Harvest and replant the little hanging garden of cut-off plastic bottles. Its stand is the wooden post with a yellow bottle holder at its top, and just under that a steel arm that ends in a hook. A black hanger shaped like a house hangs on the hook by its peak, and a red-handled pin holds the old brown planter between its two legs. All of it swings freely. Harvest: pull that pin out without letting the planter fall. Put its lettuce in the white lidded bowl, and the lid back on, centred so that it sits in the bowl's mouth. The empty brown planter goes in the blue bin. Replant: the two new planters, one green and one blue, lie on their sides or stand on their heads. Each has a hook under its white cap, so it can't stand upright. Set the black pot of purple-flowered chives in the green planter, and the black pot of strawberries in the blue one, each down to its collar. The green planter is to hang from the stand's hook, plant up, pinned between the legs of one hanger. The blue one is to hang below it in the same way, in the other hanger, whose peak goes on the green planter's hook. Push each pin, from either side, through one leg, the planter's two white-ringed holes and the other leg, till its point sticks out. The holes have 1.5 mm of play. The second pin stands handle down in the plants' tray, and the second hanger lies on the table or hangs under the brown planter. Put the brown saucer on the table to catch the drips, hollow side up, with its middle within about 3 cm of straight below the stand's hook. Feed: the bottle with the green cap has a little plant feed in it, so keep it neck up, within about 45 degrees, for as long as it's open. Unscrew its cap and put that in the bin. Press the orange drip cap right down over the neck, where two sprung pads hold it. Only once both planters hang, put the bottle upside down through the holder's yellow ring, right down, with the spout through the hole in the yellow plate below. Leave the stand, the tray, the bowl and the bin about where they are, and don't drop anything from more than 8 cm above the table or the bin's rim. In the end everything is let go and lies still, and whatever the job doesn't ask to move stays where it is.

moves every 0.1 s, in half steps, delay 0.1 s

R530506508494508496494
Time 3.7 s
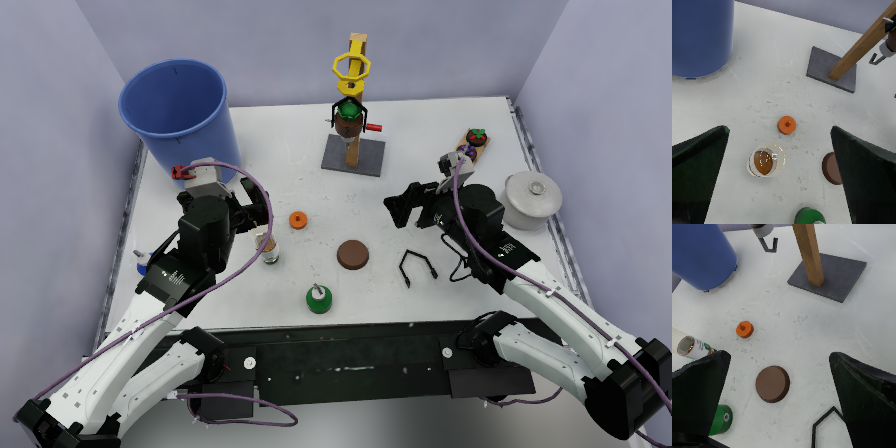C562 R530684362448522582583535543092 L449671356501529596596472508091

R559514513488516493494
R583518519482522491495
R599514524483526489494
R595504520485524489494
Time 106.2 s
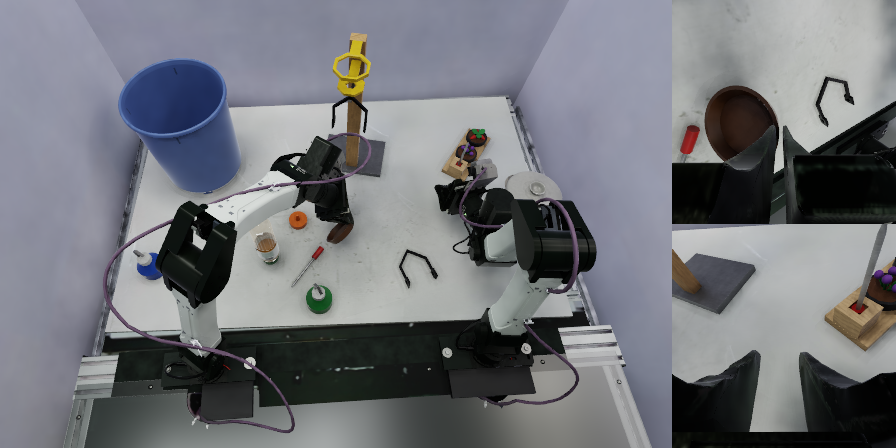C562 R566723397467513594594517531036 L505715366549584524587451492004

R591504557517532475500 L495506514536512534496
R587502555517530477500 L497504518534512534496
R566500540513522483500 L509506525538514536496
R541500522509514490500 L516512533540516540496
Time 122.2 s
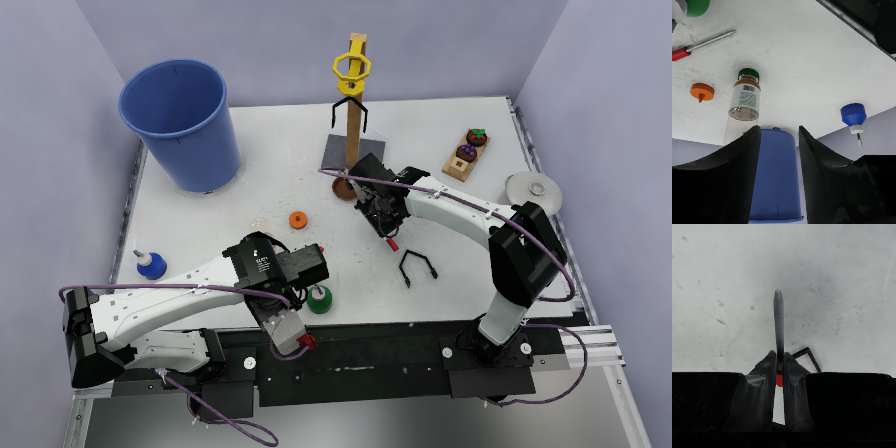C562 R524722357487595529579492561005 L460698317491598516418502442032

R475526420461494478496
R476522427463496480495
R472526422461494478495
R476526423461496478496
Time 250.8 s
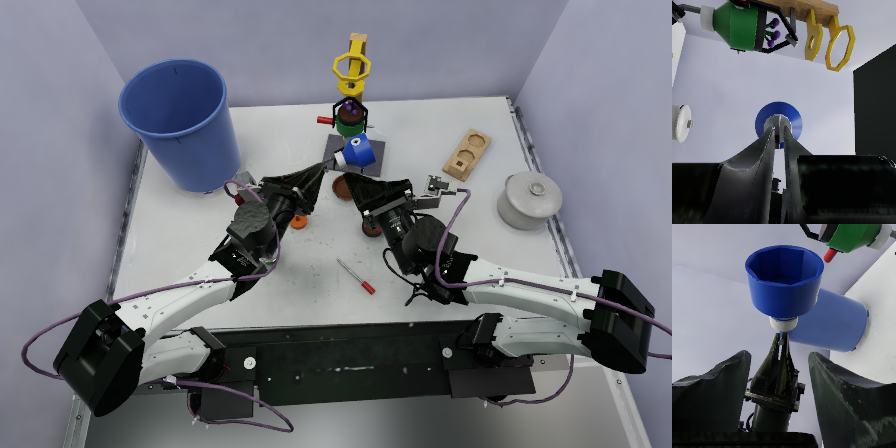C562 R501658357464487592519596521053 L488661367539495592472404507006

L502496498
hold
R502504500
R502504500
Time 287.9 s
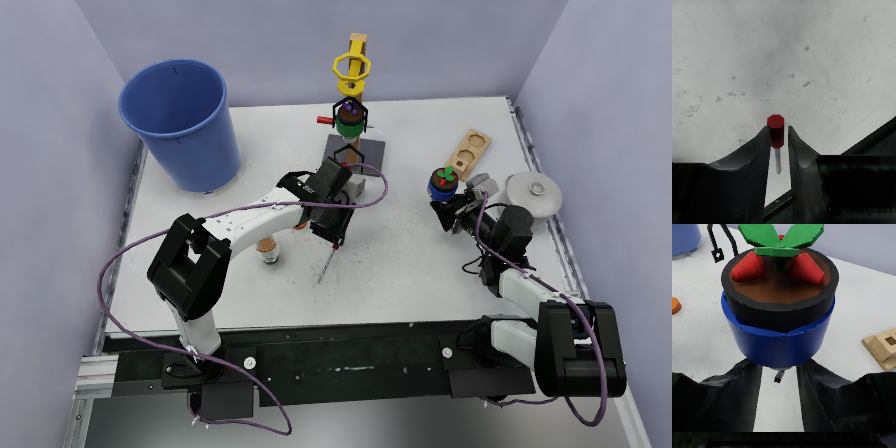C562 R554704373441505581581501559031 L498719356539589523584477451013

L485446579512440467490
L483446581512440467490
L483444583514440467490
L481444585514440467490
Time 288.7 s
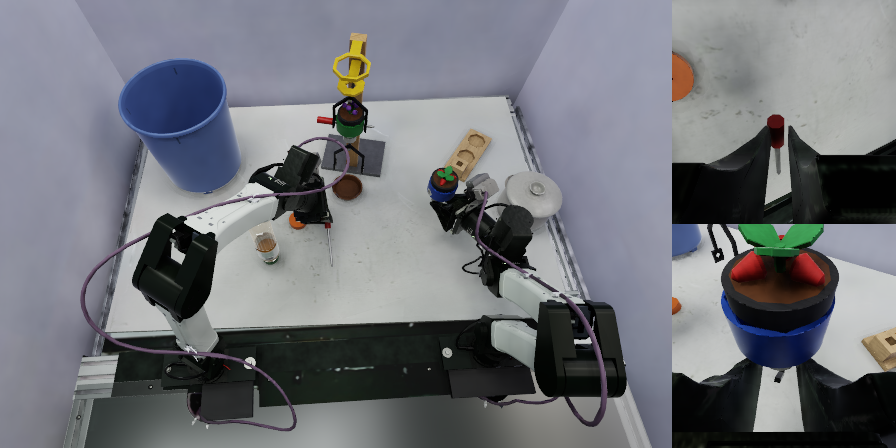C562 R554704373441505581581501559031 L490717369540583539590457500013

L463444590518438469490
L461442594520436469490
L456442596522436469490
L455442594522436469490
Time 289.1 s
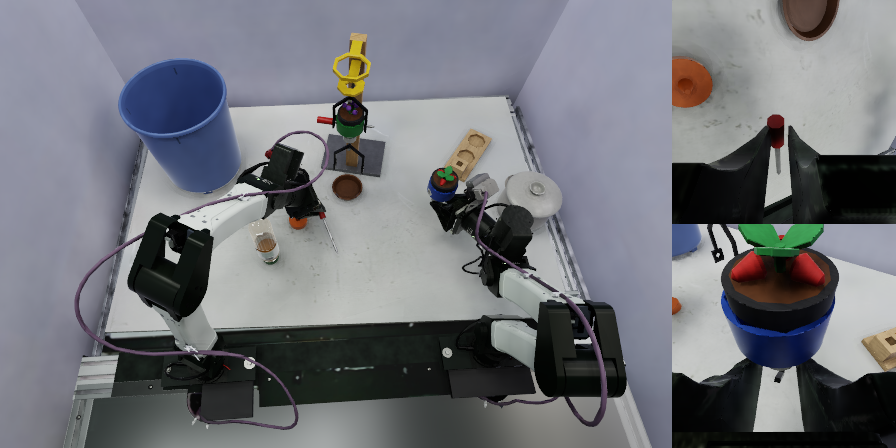C562 R554704373441505581581501559031 L485717376539580546582447523013

L453442593522436469490
R477514491500510502490 L453440589524442473490
R451528481500520502490 L457438584523446475490
R432540472500530502490 L457440580523450477490
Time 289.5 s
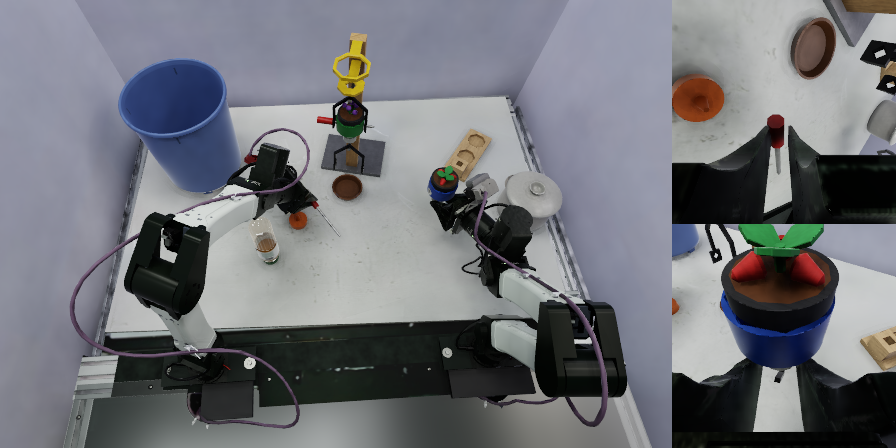C562 R552704373442505581582500558031 L479717383535576554567439542013

R459532482500530504490 L466442566523460483490
R484524495502544506490 L464446566523462485490
R492524502502554508490 L460448566523460485490
R469534486502554508490 L454448569523456483490
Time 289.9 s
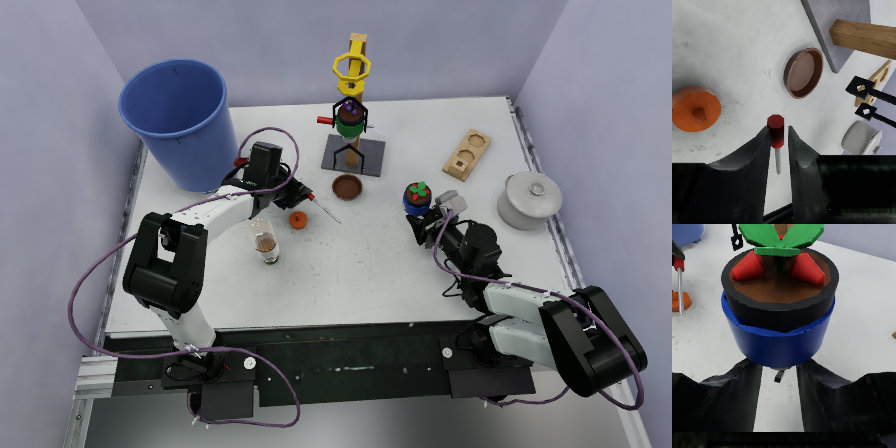C562 R540711367447507585585499553031 L476716387532574559556435551013

R481522489502542508490 L458452562523462487490
R491510516505548510490 L456452562523462485490
R490496537509552515490 L456452562523460485490
R456504540509548515490 L450452565523456483490
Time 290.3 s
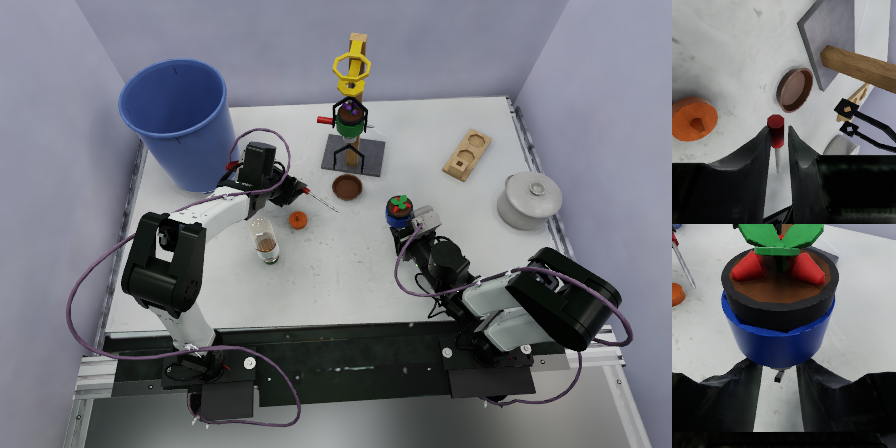C562 R532718364459510591591497541031 L473716390529572563544431557013

R458494530509534515490 L454452561523462487490
R468484542511534517490 L454454561523462487490
R473484553509532517490 L452456561523460485490
R452498561505530512490 L446458561523456483490
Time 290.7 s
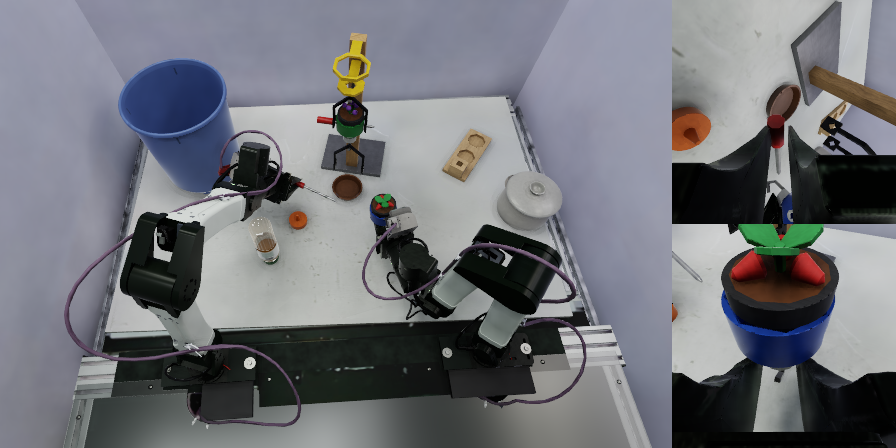C562 R523720369471507595595497530031 L469715393526569568532428561013

R459506544502522508490 L451460555521462487490
R460510542500518506490 L455462557521464489490
R461516546498518502490 L458462562521464489490
R453524557496518500490 L456466564521464489490
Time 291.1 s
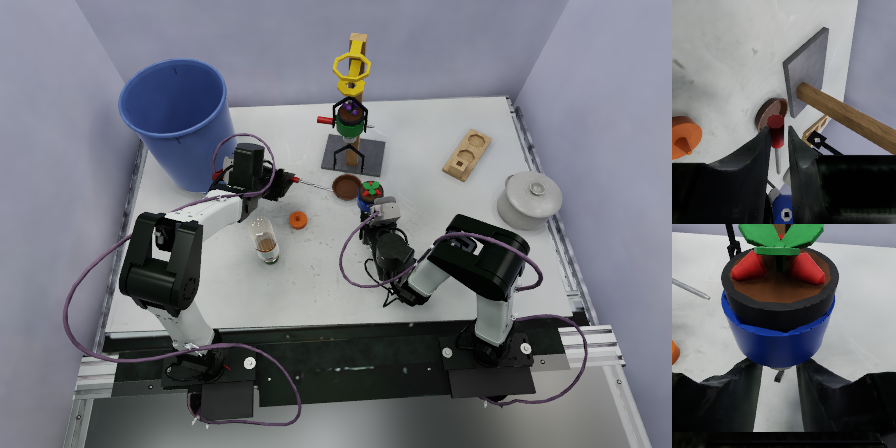C562 R514719377479502598598501521031 L466714396522567571520426564013

R461528546494514498490 L459470558521466491490
R474530537492512498490 L467470558520472495490
R482528531492510496490 L475468559520478497490
R480526533492510498490 L481470557518480499490
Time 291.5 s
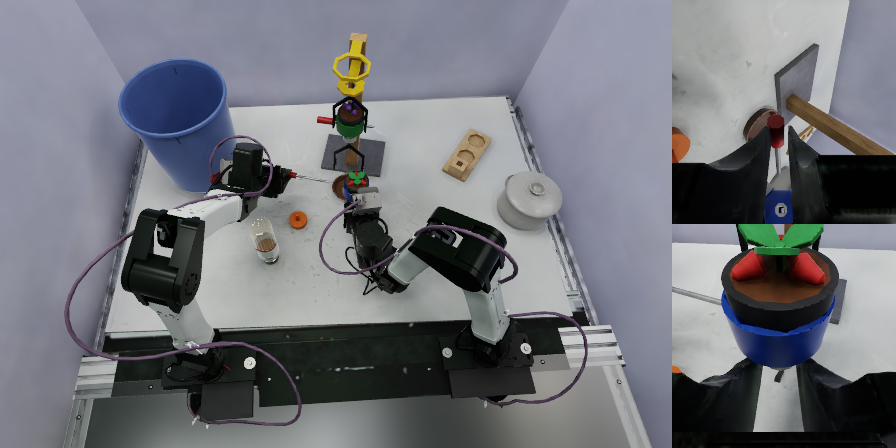C562 R506720385484501599599502516031 L464716400519565573511424565013

R484526531494510498490 L483468557518482499490
R490526527494510498490 L484454561522484499490
R497526524494510496490 L486446561524484501490
R501524522494510496490 L486444561526486502490
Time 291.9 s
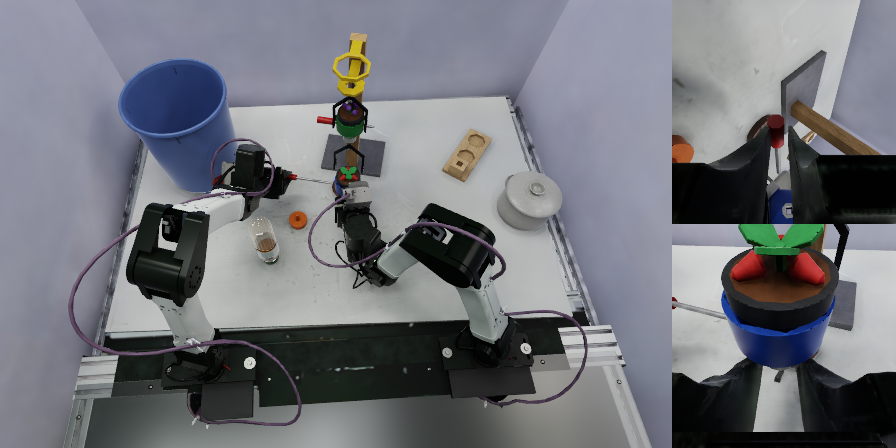C562 R502721388485501599599502515031 L464719400518567572510426567013

R501520522494508498490 L487446559524486501490
R503520520494508498490 L489448557524486501490
R503520522494508498490 L489450557522486501490
R507522518494508498490 L487448553522486501490
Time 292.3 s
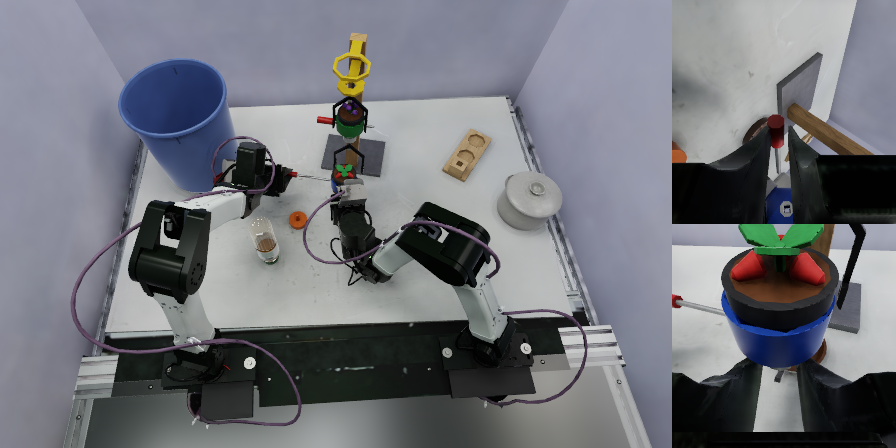C562 R499721390485501599599502515031 L464719402517567572510426566013

R509522515494508498490 L487448551522486501490
R513520511494508498490 L487448547522486501490
R513518511494508498490 L487448545522486501490
R513518511494508498490 L487448545522486501490
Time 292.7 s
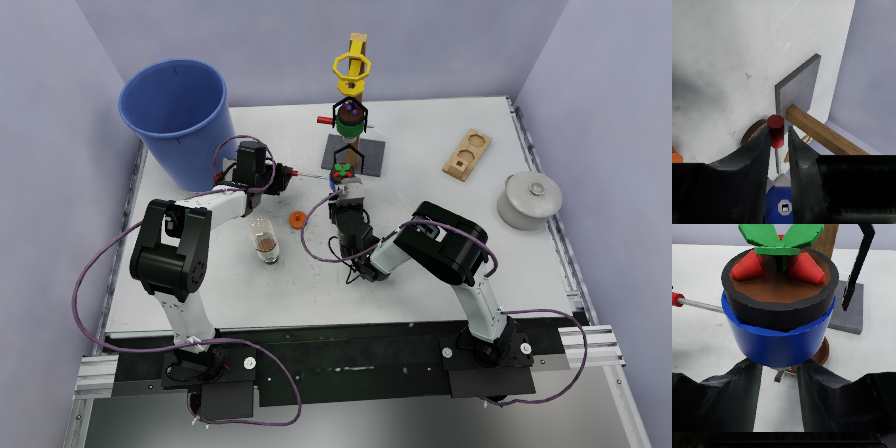C562 R499722391486502599599501514031 L464719403517566573509425566013

R513516511496508498490 L487448545522486501490
R514516509496508500490 L490452541520488501490
R510512505496506500490 L490466529516492501490
R504506502 L493484516508496500490
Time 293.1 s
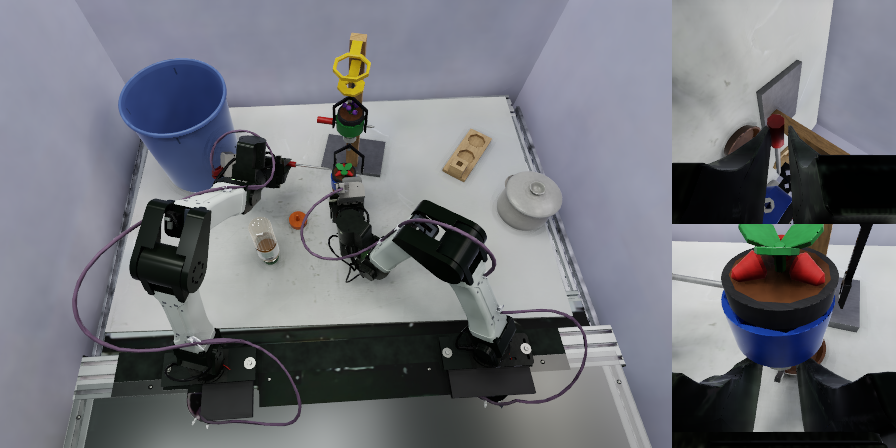C562 R501724392489504599599500511031 L463713408513560579506420560013

L496498504
R498496500 L498504500
L500506498
L500506498
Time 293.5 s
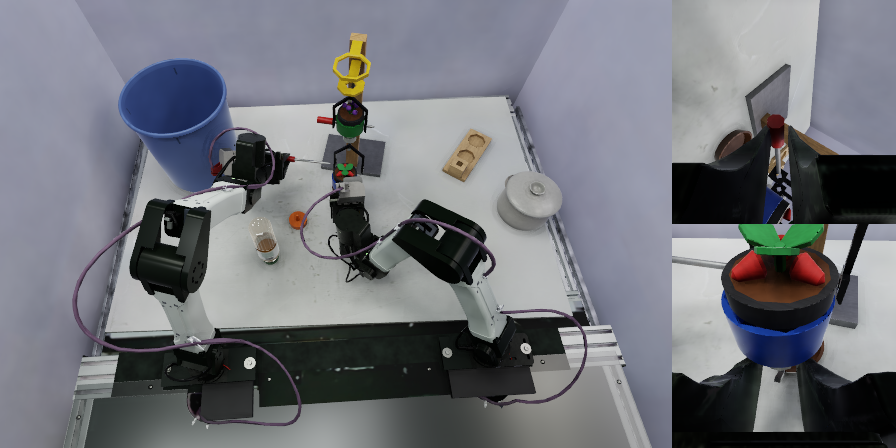C562 R501724392490505599599501510031 L463712409512559580506419558013

L500504498
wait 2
R503496510
R507496520
R510496529
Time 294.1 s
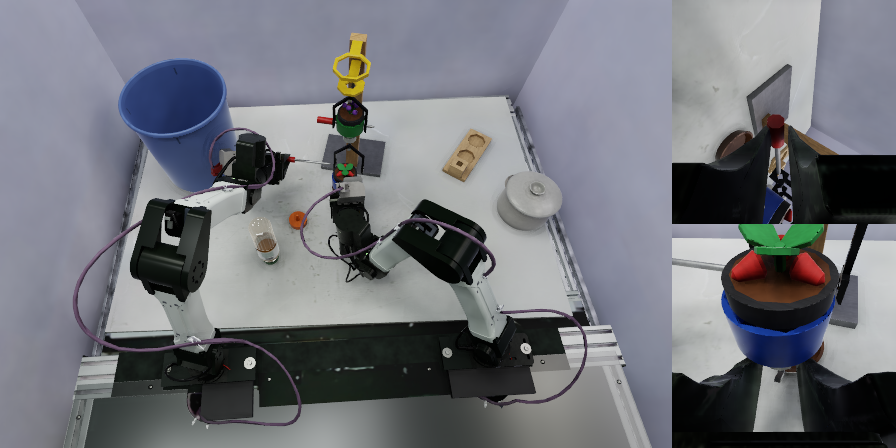C562 R501724392490505599600501510031 L463712409512559580506419559013

R508496533
R502500528
R497504524500494496490
R493508522500492496490
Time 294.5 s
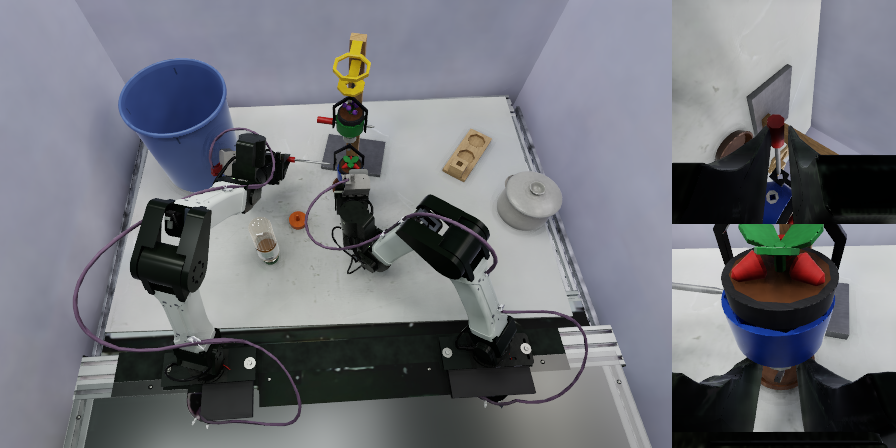C562 R504722397493504600600503507031 L463712409512559580506419559013

R493510522498492494490
R495510522498492494490
R497506522498494494490
R495506518498494494490
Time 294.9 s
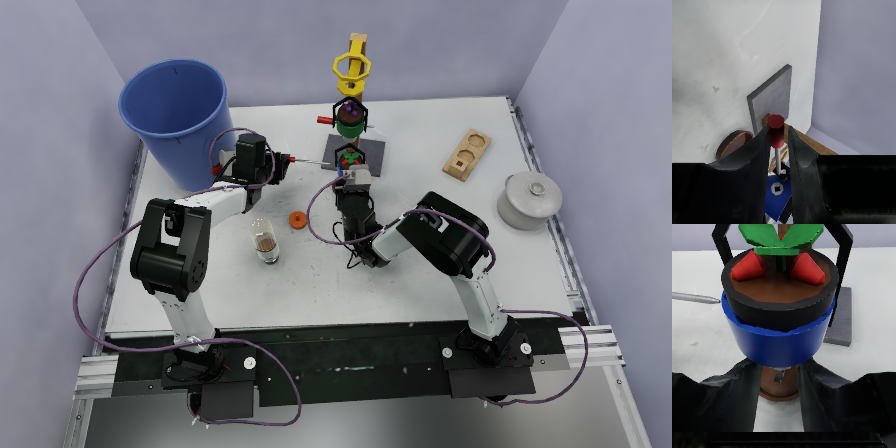C562 R504723401492504600600503508031 L463712409512559580506419559013

R495508516498494494490
R495510516498494494490
R495510516498494494490
R495510512498494494490
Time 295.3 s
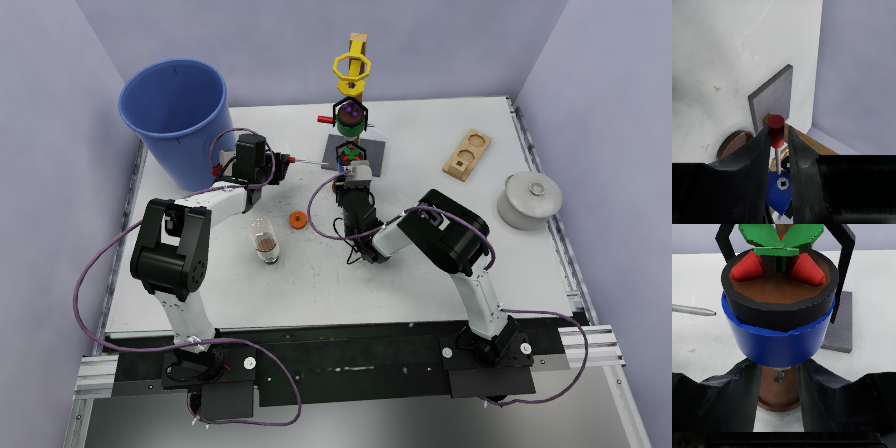C562 R504723403492504600600503508031 L463713409512559580506420559013

R496508506498494494490
R494508502500494494490
R494508502500494494490
R494508502500496494490
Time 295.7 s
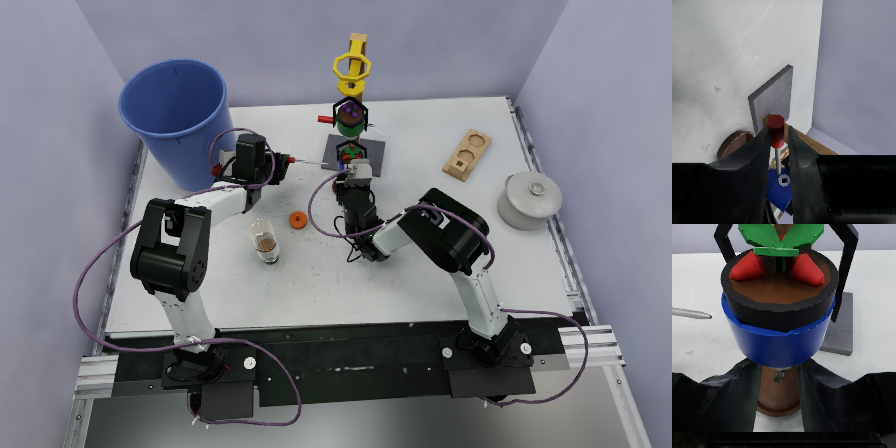C562 R504723404491504600600503509031 L463713409512559580506420559013

R496504502
R496498502
R496494502
R498494502
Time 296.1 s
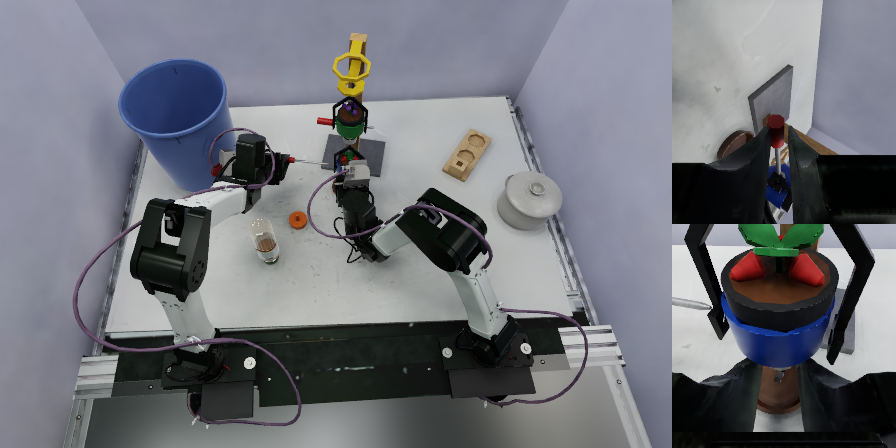C562 R504725404490505599599500510031 L463713409512559580506420559013

R500494502
hold
hold
hold
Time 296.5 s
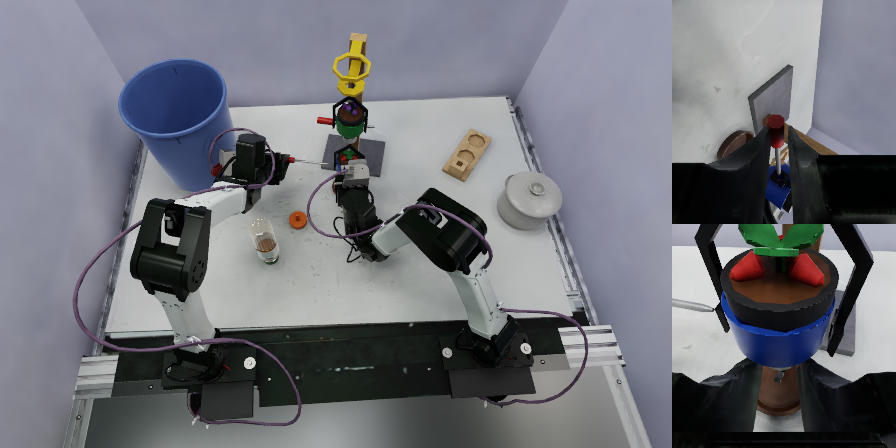C562 R504724404489505599599500511031 L463713409512559580506420559013

hold
hold
hold
hold
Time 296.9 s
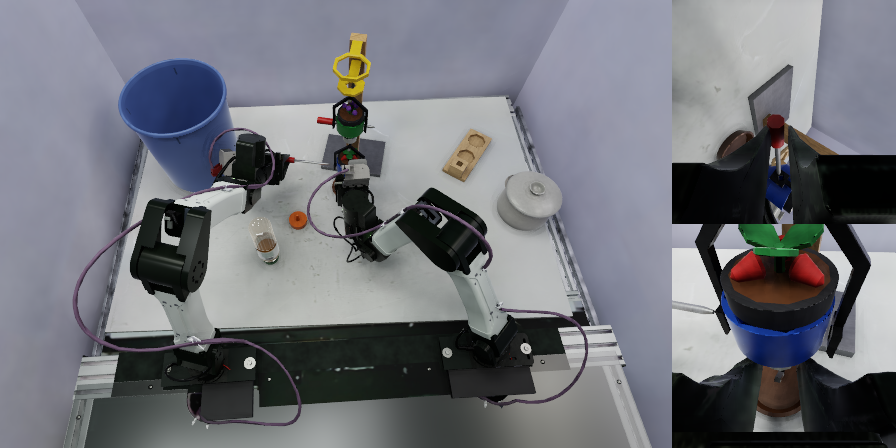C562 R504724404489504599599500511031 L463713409512559580506420559013

L506500502
L512500505498502498490
L516500507
L514502505
L512508499
L510510495
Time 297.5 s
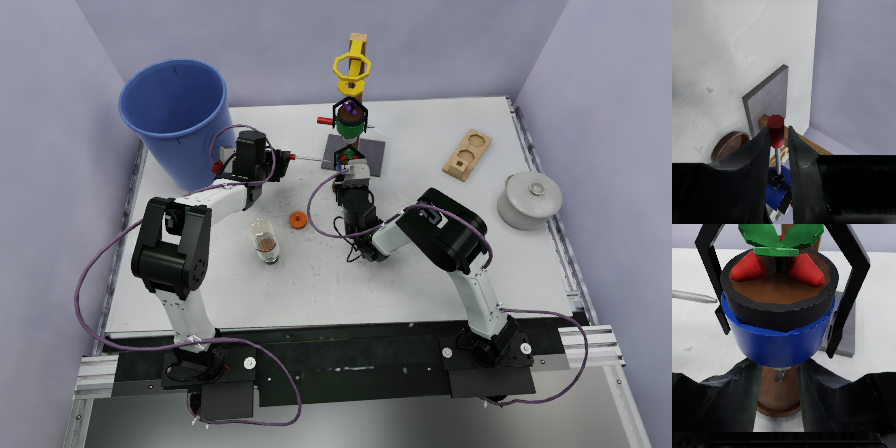C562 R504724404489504599599500511031 L463711410513559580506419559014

L510510495
L510508495
L510508497
L510508497
L506506496
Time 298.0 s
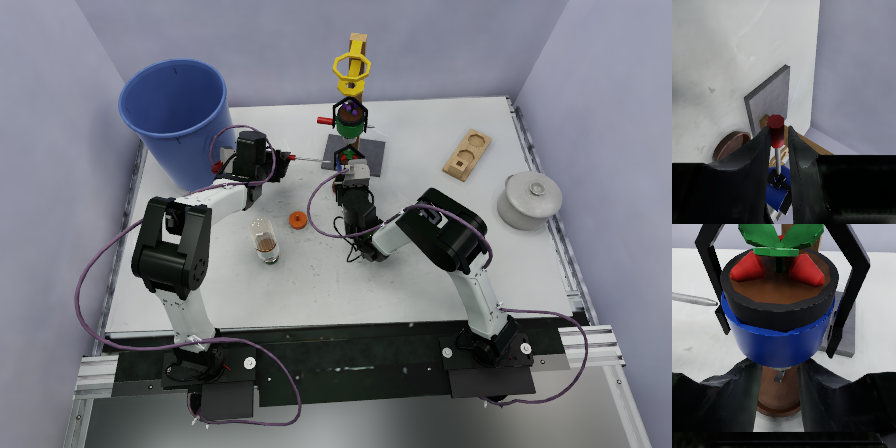C562 R504724404489504599599500511031 L463712410513559579506420559014

L504502498
L504498498
L504498498
L504498498
